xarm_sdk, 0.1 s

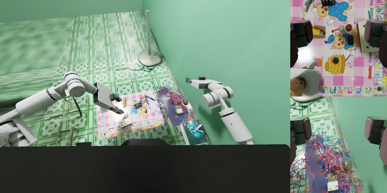R 715 -427 203, 74 0 -68, -2 -100 -1, 101. L 486 196 149, 9 -37 -92, -98 -22 -1, 102. Base. Camera 64 -1 1019, 51 0 -86, -1 -100 0
right.set_servo_cartesian([715.0, -426.6, 203.1, -178.7, -47.3, -1.9])
right.set_gripper_position(850)
left.set_servo_cartesian([485.8, 195.7, 148.6, -179.3, -22.6, -77.7])
left.set_gripper_position(850)
base.move(0.0, 0.0, 0.0)

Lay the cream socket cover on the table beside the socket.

right.set_servo_cartesian([715.0, -426.4, 203.2, -178.7, -47.3, -1.9])
left.set_servo_cartesian([482.7, 196.1, 144.4, -179.4, -21.0, -76.6])
